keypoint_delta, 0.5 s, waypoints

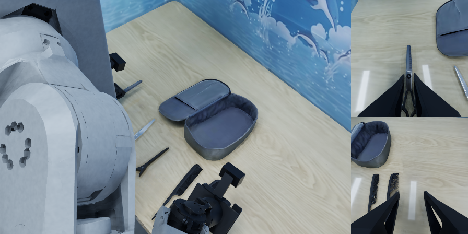R 107 864 427, 46 71 54, 75 2 -66, 49. L -154 904 781, 52 70 50, 64 7 -76, 18. Camera 948, 0 79 61, 100 0 0

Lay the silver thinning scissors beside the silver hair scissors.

R500500500497500503503500497 L499516463488501514506503491
